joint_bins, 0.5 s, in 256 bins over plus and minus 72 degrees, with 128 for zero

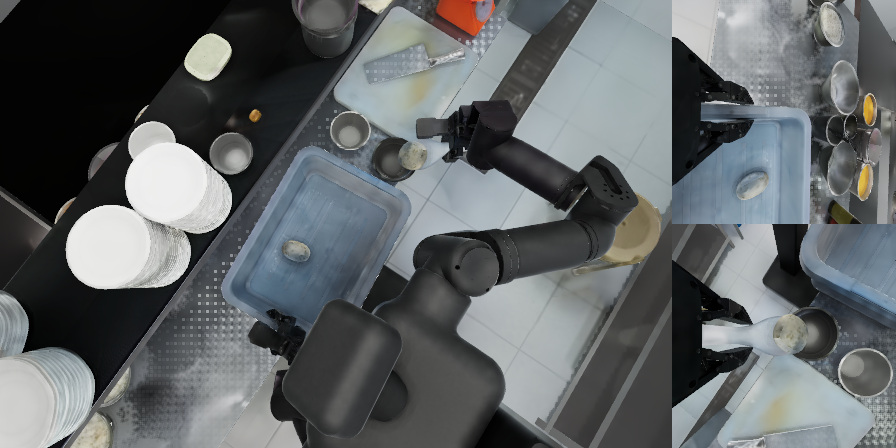R joints 68 -43 -47 -118 7 41 60, 92 -594 139, 1 -3 -100, 58 -81 3, 45. L joints 34 19 -27 -139 39 45 58, 244 106 117, 58 5 -81, 9 -100 0, 30. Camera 149 -95 1260, 8 -12 -99, -83 -56 0

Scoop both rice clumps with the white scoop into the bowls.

128 105 136 115 134 170 136 0 128 128 128 128 128 128 128 0
